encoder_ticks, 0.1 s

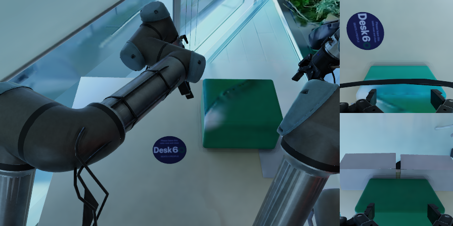R joints 58 -61 71 -89 -71 -121, 663 -431 199, 1 38 -93, -100 4 0, 87. L joints 59 -56 70 -114 -109 60, 676 -73 201, -2 -38 -93, 100 -4 0, 88. Camera -120 13 975, 66 -1 -75, -2 -100 0
2710,1359,2859,1031,1242,671,87,2718,1407,2843,748,806,2729,88

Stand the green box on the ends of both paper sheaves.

2708,1355,2858,1033,1241,670,88,2718,1406,2840,751,805,2729,88
